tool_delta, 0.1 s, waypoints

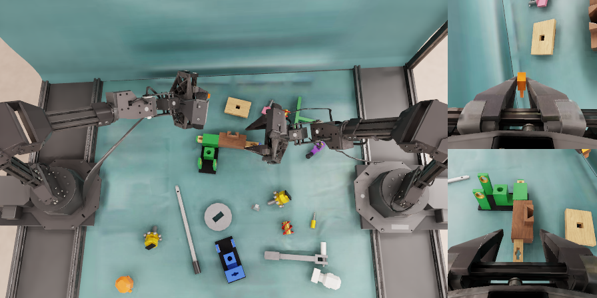R 58 971 317, -85 52 8, 11 1 99, 54. L -68 919 429, 61 67 43, -12 62 -78, 11. Camera 1039, -1 96 28, 100 1 0

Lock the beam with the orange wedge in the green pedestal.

R500500500500500499501 L513531481494528481489
